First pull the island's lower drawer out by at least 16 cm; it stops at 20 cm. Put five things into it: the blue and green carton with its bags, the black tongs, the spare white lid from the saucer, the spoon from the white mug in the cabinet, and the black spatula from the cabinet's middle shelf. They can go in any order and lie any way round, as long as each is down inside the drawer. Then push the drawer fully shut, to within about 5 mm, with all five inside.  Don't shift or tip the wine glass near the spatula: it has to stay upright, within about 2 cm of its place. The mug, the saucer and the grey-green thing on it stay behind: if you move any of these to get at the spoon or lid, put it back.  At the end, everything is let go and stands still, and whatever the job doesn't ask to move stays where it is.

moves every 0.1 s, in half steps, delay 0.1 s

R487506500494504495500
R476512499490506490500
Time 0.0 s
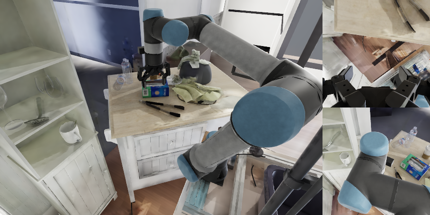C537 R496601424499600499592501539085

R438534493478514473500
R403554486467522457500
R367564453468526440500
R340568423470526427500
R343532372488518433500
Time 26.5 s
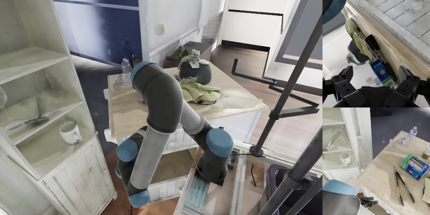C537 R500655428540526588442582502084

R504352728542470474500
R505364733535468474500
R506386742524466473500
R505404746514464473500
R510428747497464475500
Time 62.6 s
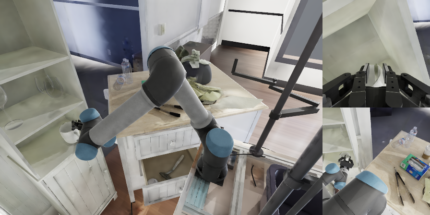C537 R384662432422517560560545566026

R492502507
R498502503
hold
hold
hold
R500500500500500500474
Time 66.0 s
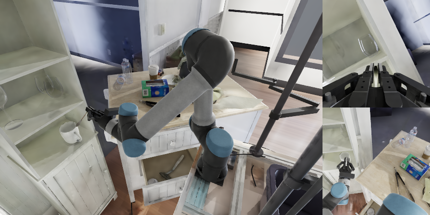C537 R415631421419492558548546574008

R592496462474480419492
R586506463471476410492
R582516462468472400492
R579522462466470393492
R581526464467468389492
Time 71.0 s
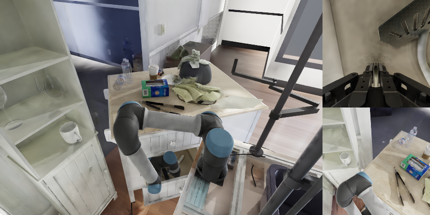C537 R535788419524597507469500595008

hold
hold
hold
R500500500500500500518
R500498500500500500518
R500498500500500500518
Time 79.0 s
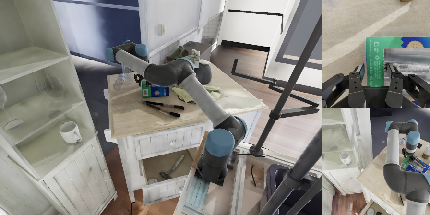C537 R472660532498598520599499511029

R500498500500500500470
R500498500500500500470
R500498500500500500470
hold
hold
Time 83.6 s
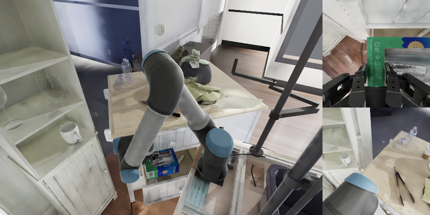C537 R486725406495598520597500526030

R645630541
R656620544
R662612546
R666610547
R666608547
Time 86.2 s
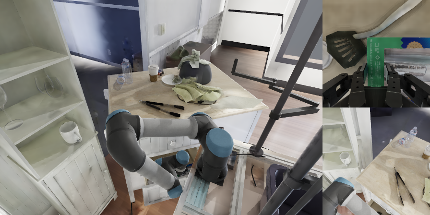C537 R530775418495598520596500527041

R498476499
R491444495
R484416495
R460376487
R439346478
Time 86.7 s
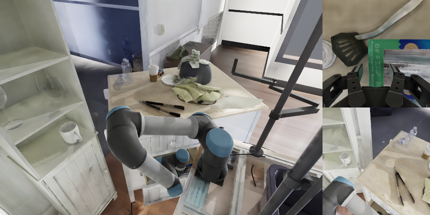C537 R529768418495598520596500526049

R419324471
R407312467
R404302467498494499526
R405296470498490499526
R413290476497482500526
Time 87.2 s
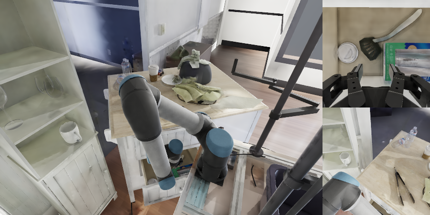C537 R516741413495598520596499528049

R419284481496476499526
R431280488496470499512
R440278492497464498500
R447276497495460496500
R450274499495456496500
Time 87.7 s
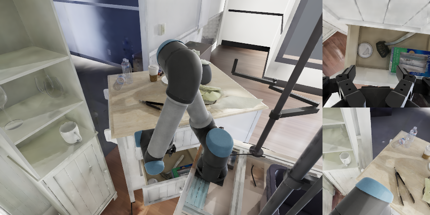C537 R506712411493598518592499539075

R452272503495454496500
R452272506494454498500
R456276527494452498500
R460280545494450498500
R470306588494450498500
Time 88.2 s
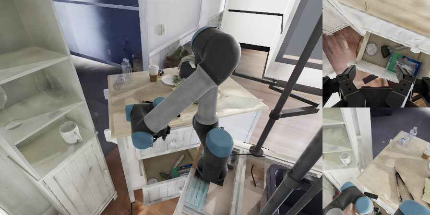C537 R498679412492599514580498560075

R479330625495450496500
R493374664495454496500
R505412690497460498500
R514448708496464499500
R522476718496468499500
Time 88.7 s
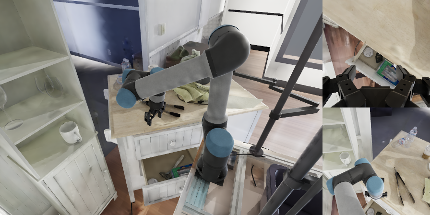C537 R495657431491599509563499578075

R525492723496472499500
R528502726497472498500
R529506722498474499500
R530508714498476499500
R525508678498480499500
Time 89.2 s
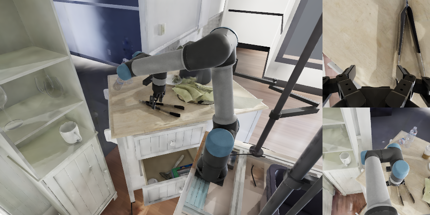C537 R498655464491599506550499587075

R522506643497484500500
R514504594497490500500
R509502557497494500500
R505500529
R502500514
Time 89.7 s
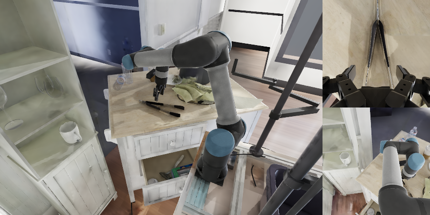C537 R501656484491599504543500590075

R501498506
hold
hold
hold
hold
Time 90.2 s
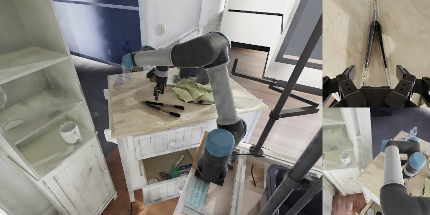C537 R501656485491599504542501591075

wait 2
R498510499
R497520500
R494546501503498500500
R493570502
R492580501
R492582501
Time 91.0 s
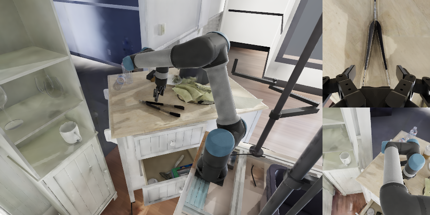C537 R500660486490599504542500591075

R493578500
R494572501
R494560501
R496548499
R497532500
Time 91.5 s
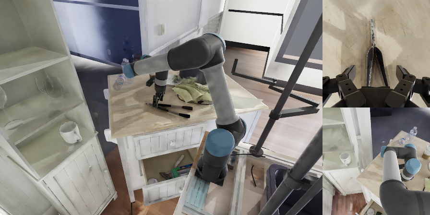C537 R499671486490599505542500591075

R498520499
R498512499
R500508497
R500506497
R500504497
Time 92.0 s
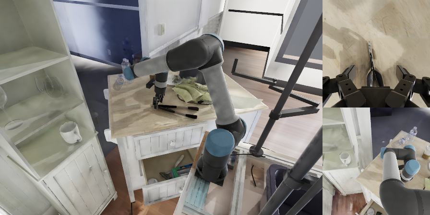C537 R499674486490599505542500591075

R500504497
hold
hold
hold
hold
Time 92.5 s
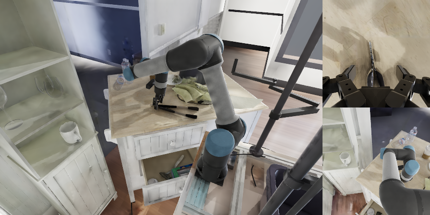C537 R499674486491599505542500591075

hold
R508498499500496500500
R518496496500494500500
R544490486499488502500
R567484478499484502500
R586486473499482502500
R600488468500482500500
R601496467500484500500
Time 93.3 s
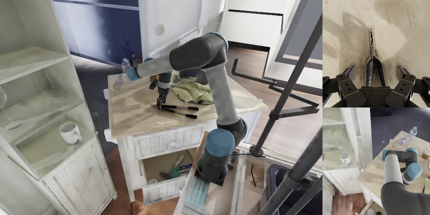C537 R506674483491600503536500593075

R598504467500486500500
R582506472502490501500
R565506477500492503500
R544504486
R526500492
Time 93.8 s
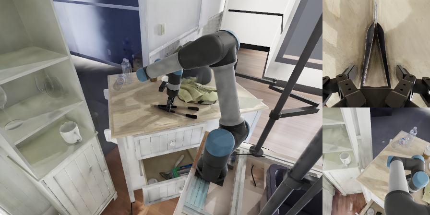C537 R519674479491600503529500596075

R515498497
R508496499
R504496501
R502496501
R502496501
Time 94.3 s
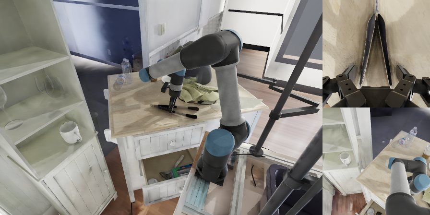C537 R522675478490599503528500596075

hold
hold
hold
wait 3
R500502500501500498460
R500502500501500498460
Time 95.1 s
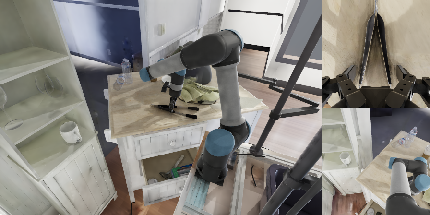C537 R522674478489599503528500596075

R500500500501500498460
hold
R498500499500500500460
R498500499500500500460
R498500499500500500465
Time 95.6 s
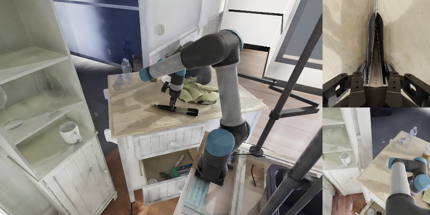C537 R522674478490599503528500596035

R500500500500500500465
R500500500500500500477
R500500500500500500480
R500500500500500500480
R500500500500500500480
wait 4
R501486496
R502472491
R505436474
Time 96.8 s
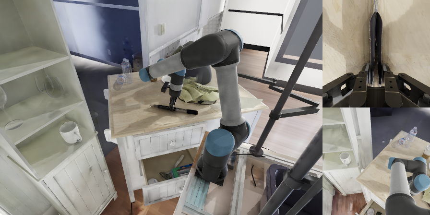C537 R522674478490599503528500596020

R506402459
R482398418499488502490
R460402381499476502490
R431432346499464502490
R411460323499454502490
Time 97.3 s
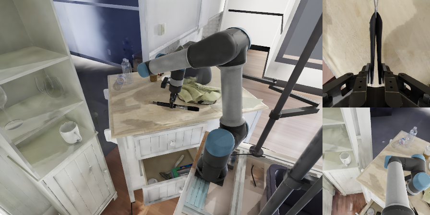C537 R520662469489599503524500597020

R398482311499450502490
R390496305500446503490
R385502301500444503490
R385504298500444503490
R391524300500444503490
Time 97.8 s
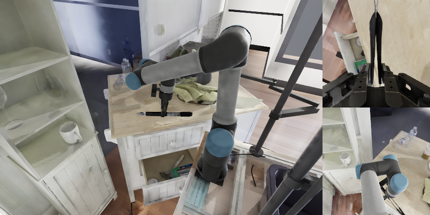C537 R502658438488599499496500600020

R398542301500444503490
R435590334502454501490
R469634366504464501490
R510670415506478499490
R542696452507488498490
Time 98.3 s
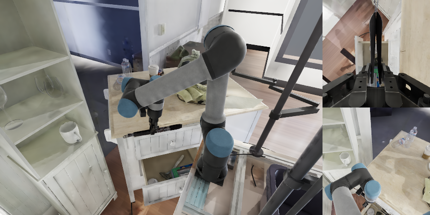C537 R491668415487599497473499596020

R563708480507496498490
R575714497507500498490
R582716508507504498490
R585716515508506499490
R588716520508506499490
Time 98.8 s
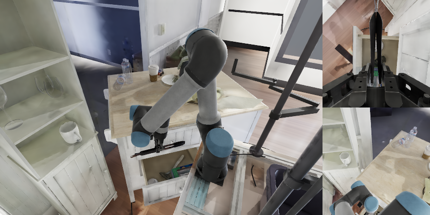C537 R499699411488599500470496595020

R590714524510508497490
R596712529507506498490
R602708531507506498490
R613702536504504498490
R622698538
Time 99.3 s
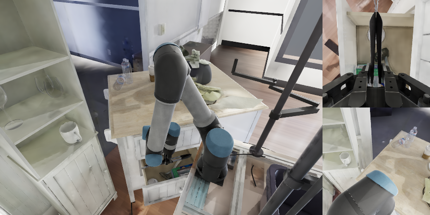C537 R514734415489599505473492596020

R619684539
R613674534
R587648524
R563626516
R538596509
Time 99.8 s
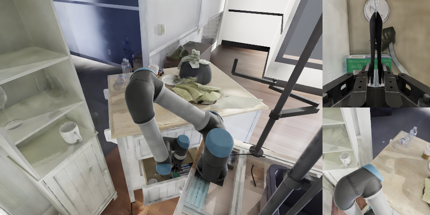C537 R528758420489599506474492596020

R524572505
R513546503
R507528500
R504516501
R502510501
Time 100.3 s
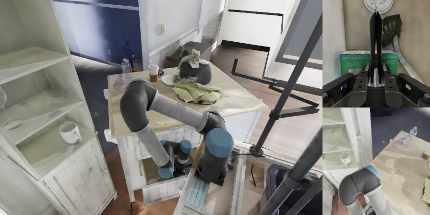C537 R532768420489599506474492596020

R502506501
R500504500
hold
hold
hold
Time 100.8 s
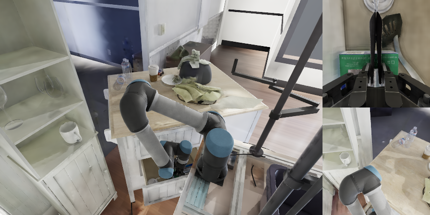C537 R532769421489599506474492596020

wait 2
R500498500500502500540
R500498500500502500540
R500498500500500500540
R502498501500500500540
R500498500500500500531
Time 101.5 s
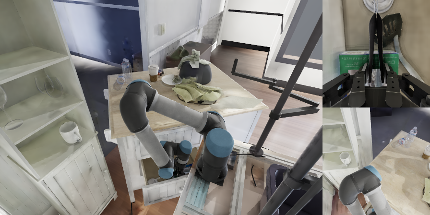C537 R532769420489599506475492596036

R500498500500500500516
R498484499
R494468498
R485426493501496498500
R475390491501494498500
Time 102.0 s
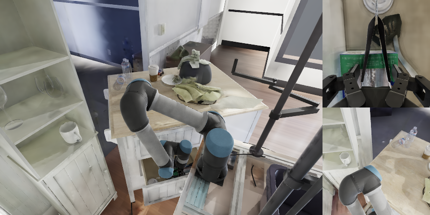C537 R532766420489599506475492596060

R452370468503472490460
R430362446505450481460
R413380426506428472460
R404396411508410466490
R399414402508402463460
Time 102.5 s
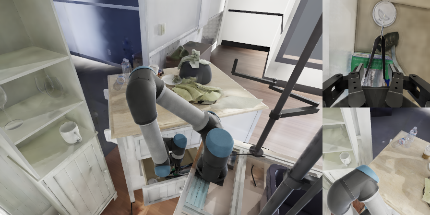C537 R524750415495600506458493590038

R397426398509396462469
R398442394509394462480
R398454389510392465480
R405472384511390466492
R410488381512390469500
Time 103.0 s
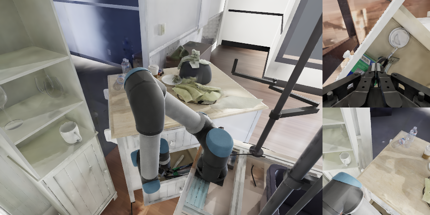C537 R509739400510599512417502556001

R418508374513388470500
R423524370514388473500
R432552385515398474499
R440574401517408478499
R455590437516436482499
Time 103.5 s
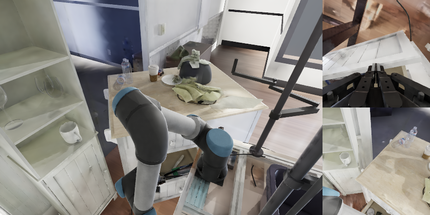C537 R497740382515595526401514503001

R468598470515458487499
R478576499512478491499
R485554516508488496499
R489532524505494496499
R492518527
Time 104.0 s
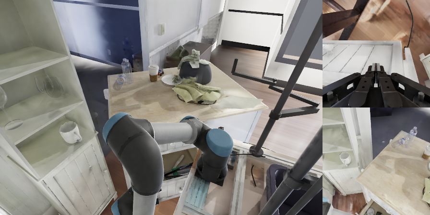C537 R492752378514592536404521482001

R492510527504500498499
R492508527
R494506528
R492504530
R490504540506500499499
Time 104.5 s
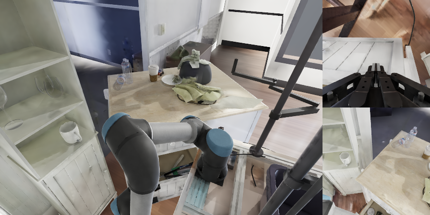C537 R491753381515592537404522482001

R488504549506500499499
R482504569510502497499
R477504586510502497499
R472504609512502497499
R465506627515502497499
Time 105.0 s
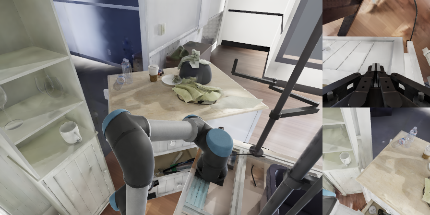C537 R488753391516590540404524484001

R461506646518504496499
R457506658519504495499
R458506660519504495499
R461504656518504496499
R466504633515504497499
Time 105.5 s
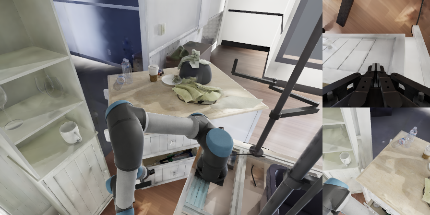C537 R482754410518586547405527487001

R473504611512504497499
R482504577510502497499
R491504548507502498499
R496504528
R499504514
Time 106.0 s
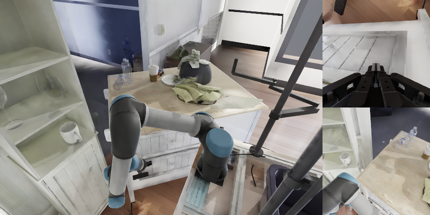C537 R478754425520583552405529491001

R501504508
R501504506
R500504503
hold
hold
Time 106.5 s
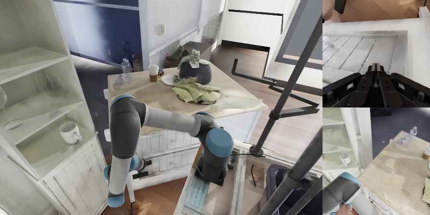C537 R478754426520583553405529491001

R499500502
R499500504
R499498504
R498498506
R498498506
R496498505
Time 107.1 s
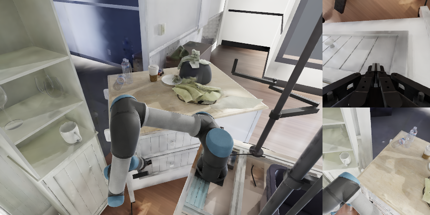C537 R478754427521583553405529491001

R496498505
R496498505
R500500500
hold
R501500498
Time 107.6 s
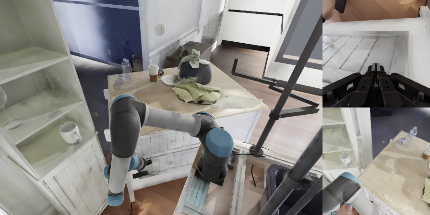C537 R478754427521583552405530491001

R500498497
R501498496
R501496496
R504494485500500500540
R504492475500500500540
R511480450500500500540
R516468427500500500540
R521436407500500500540
